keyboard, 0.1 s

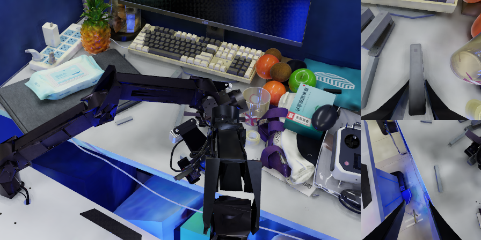R 24 924 810, -38 83 42, 76 1 65, 39. L 98 1012 1072, 10 76 64, 99 1 -17, 27. Camera 1024, 0 69 73, 100 0 0

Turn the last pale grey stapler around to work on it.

L> a4 r10 s2 x10
